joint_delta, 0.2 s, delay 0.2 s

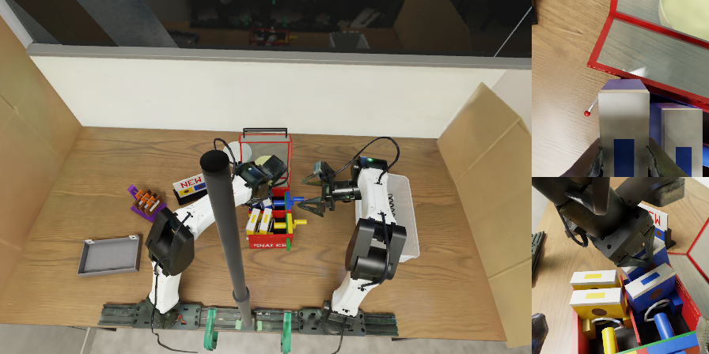R joints -10 103 87 -89 -69 -94, 323 -148 248, 7 93 -35, 97 -15 -20, 92. L joints -42 112 101 -63 -21 -60, 363 8 158, 42 12 -90, 36 -93 5, 24. Camera -112 -36 1008, 54 0 -84, 3 -100 2

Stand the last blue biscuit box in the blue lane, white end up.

R500500500500500500501 L509531534455549512476
